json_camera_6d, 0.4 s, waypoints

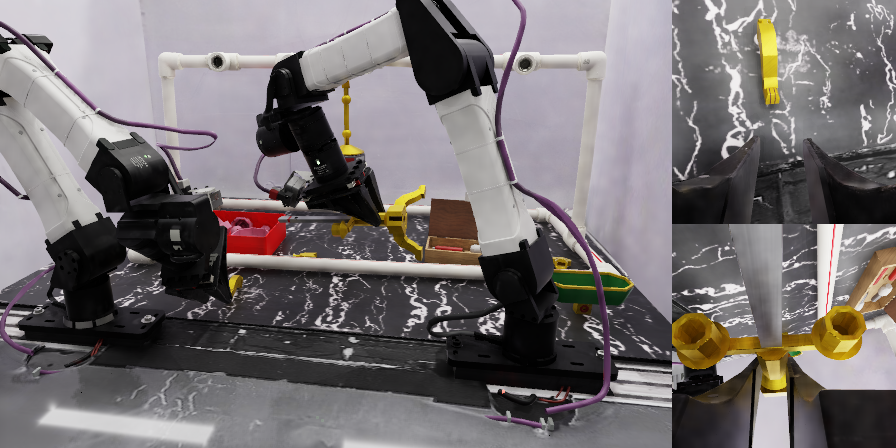R 61 -11 814, 40 84 38, 31 -51 80, 20. L -187 108 780, 35 38 86, 94 -13 -32, 38. Camera 383, 0 -95 -31
{"right": {"position": [0.061, -0.011, 0.814], "rotation": [-0.864, 0.204, 0.461, 0.308, -0.509, 0.804], "gripper": 0.020}, "left": {"position": [-0.187, 0.108, 0.780], "rotation": [0.013, -0.917, 0.400, 0.938, -0.127, -0.321], "gripper": 0.038}}

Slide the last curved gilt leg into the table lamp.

{"right": {"position": [0.038, -0.001, 0.803], "rotation": [-0.618, 0.076, 0.783, 0.757, -0.212, 0.618], "gripper": 0.006}, "left": {"position": [-0.185, 0.098, 0.787], "rotation": [-0.010, -0.943, 0.332, 0.941, -0.122, -0.316], "gripper": 0.038}}
